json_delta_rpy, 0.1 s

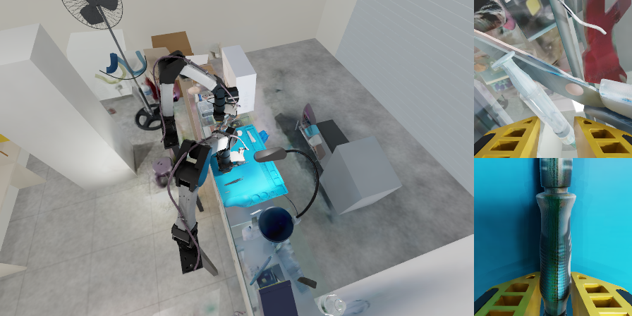R 238 -9 16, -1 3 -100, 2 -100 -3, 20. L 301 331 20, -2 15 -99, -34 -93 -14, 26. Camera 141 -547 930, 16 53 -84, 96 -29 0

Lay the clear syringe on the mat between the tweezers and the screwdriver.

{"right": {"grip": 0.00}, "left": {"position": {"x": 0.2, "y": -0.1, "z": -0.4}, "grip": 0.29}}
